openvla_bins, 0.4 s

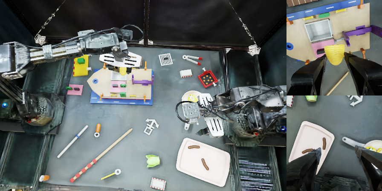R 196 108 708, -33 47 82, -13 -88 45, 61. L -85 -102 788, 4 24 97, 98 17 -8, 31. Camera 899, 0 -35 -94

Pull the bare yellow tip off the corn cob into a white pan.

157 106 127 141 150 132 255 112 120 152 119 116 107 50
